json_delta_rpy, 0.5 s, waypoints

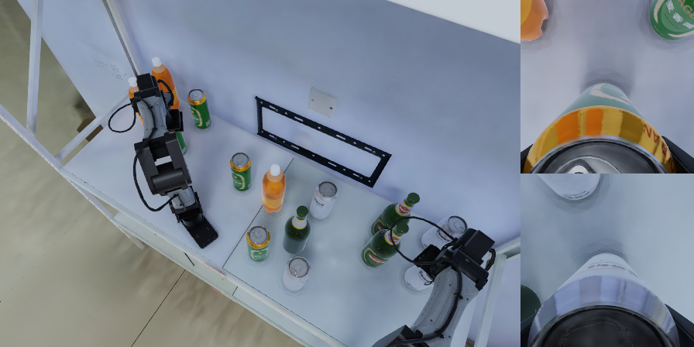R 413 -274 134, 34 1 -94, 0 -100 -1, 66. L 109 579 136, 19 28 -94, 84 -54 1, 66. Camera -83 -144 1029, 31 38 -87, 78 -63 0

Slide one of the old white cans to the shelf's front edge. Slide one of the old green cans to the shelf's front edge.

{"right": {"position": {"x": -57.6, "y": -25.3, "z": 9.1}, "rotation": {"roll": 0.2, "pitch": -2.0, "yaw": 1.0}, "grip": 0.27}, "left": {"position": {"x": -61.5, "y": -27.2, "z": 0.4}, "rotation": {"roll": 0.1, "pitch": 0.5, "yaw": 11.1}, "grip": 0.25}}
